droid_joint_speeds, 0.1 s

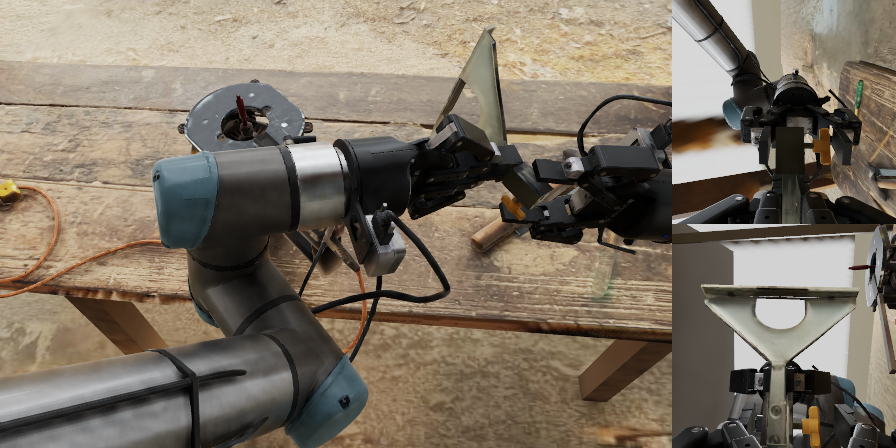R joints 64 -69 100 -8 -37 68, 422 -123 325, -15 96 24, 1 24 -97, 66. L joints 43 -83 128 -212 -109 -79, 441 -99 345, 39 -90 -22, 1 24 -97, 14. Camera 84 2 756, 55 10 -83, 12 -99 -5

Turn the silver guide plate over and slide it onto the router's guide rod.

[0.02, -0.01, 0.00, 0.01, 0.01, -0.01, 0.25, 0.00, 0.00, 0.00, 0.00, 0.00, 0.00, 1.00]
